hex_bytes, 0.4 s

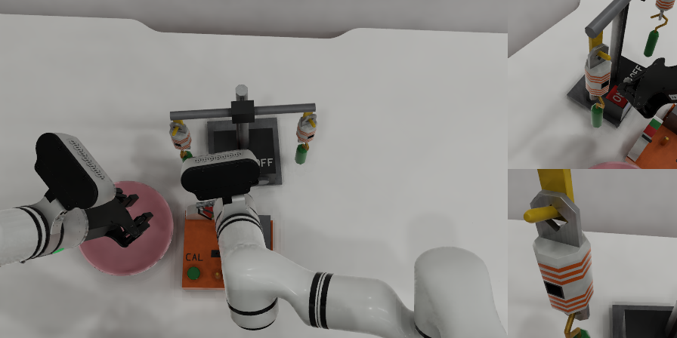R -45 966 320, -14 71 69, 98 0 19, 0. L -162 872 223, 41 85 34, 63 0 -77, 27. Camera 1057, 0 95 31, 100 0 0

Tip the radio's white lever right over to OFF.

7E48C27EC7FD800802FFF800800800800800800918
